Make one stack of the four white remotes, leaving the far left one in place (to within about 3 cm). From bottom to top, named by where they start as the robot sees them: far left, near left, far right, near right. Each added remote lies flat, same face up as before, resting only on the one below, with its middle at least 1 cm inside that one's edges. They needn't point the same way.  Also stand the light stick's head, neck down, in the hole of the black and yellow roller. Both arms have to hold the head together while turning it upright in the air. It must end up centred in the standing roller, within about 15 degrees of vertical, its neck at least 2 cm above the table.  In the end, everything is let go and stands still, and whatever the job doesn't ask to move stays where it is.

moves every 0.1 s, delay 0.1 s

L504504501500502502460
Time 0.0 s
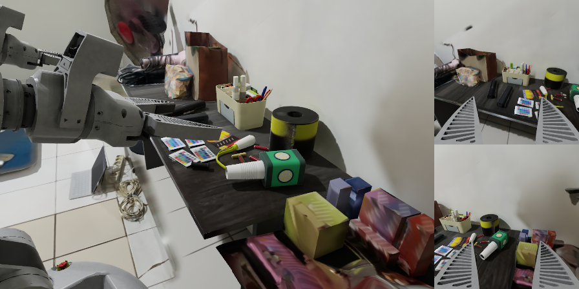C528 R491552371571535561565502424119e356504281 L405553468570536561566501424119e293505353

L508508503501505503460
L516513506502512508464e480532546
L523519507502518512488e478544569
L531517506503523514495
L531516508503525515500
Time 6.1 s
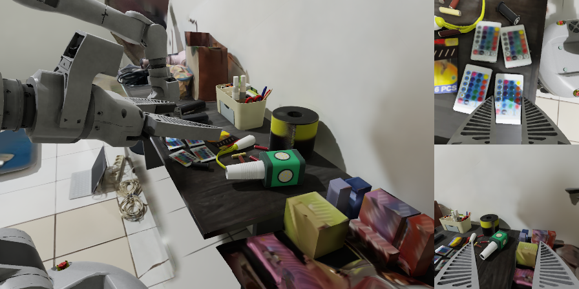C528 R491552371571535561565502424119e356504281 L460623488513597480417500445050e386493470

L500492501
L500496501
L500498501
L500498501
L500498500
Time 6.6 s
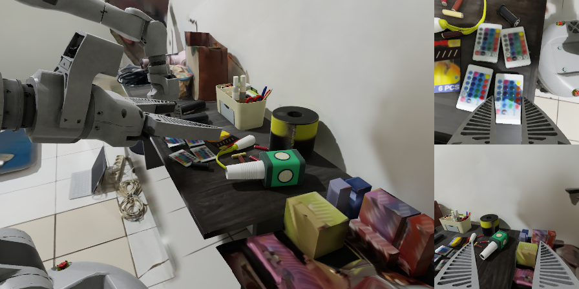C528 R491552371571535561565502424119e356504281 L460622488513597480417500444050e385492471

L500498500
hold
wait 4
L502498499500497500490
L504498497500494500490
L510497496500487500490
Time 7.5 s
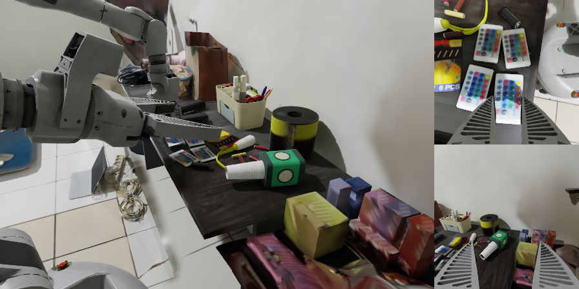C528 R491552371571535561565502424119e356504281 L461620487514597481419500441050e384492472

L513496495500482500490
L514498495501477500490
L515500497501473500490
L514503499500472501490
L514505499499473501490
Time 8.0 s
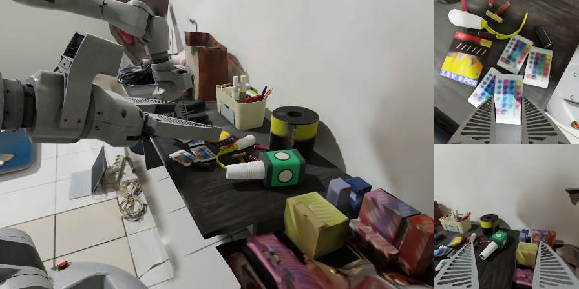C528 R491552371571535561565502424119e356504281 L470618487522597489453501412050e384493472

L514505501500473501490
L512506504500473501490
L509508504499478501490
L506511503499483501490
L504511501500489501490
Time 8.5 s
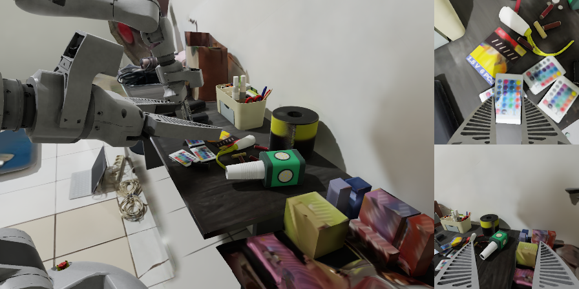C528 R491552371571535561565502424119e356504281 L477619491525597499494500400050e389497467

L501512498500495501490
L500510498
L501507498
L501504499500500500517
L501502500500500500517
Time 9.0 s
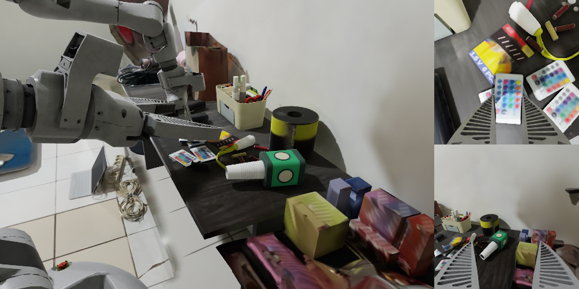C528 R491552371571535561565502424119e356504281 L477622491524597499499500400054e392498464

L501501500501500500512
hold
L500499499
L498498500
L499494500
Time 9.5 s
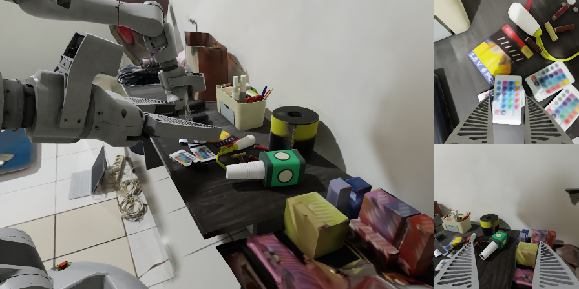C528 R491552371571535561565502424119e356504281 L478621491524597500499500400064e391499464

L500491499
L503492493501495497537
L506493488501491495537
L502503476501487495521
L506506469502483493505
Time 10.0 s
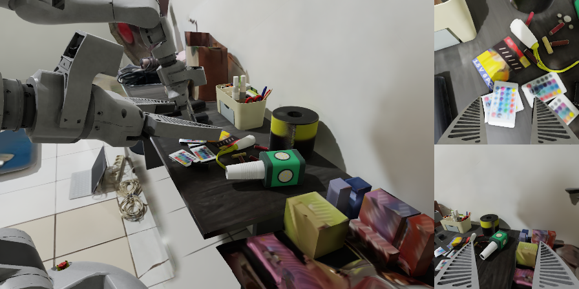C528 R491552371571535561565502424119e356504281 L482615488532595506513502401099e384507463

L505513457501483492500
L506517450500483492500e477564455
L507518452500484492500e483550454
L509513463501485492500
L506510472500490495500
